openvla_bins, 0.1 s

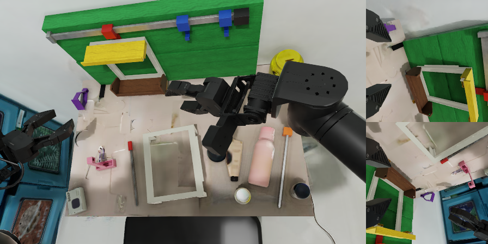R -16 -63 677, -63 -6 78, -64 -52 -56, 57. L -374 -13 790, 48 -55 68, 87 37 -32, 75. Camera 829, -21 -32 -93

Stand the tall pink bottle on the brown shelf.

148 137 130 117 141 119 157 128 128 128 128 128 128 180
